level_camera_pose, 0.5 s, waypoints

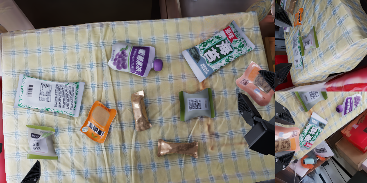R 244 839 177, -26 59 76, 55 -56 62, 60. L -237 841 28, 30 68 66, -91 0 41, 79. Camera 923, 0 98 19, 100 0 0
R561710294474559576555444562060 L441710257530568566409500541079

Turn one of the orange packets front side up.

R560709294478563575467423555058 L441710257530568566409500541080
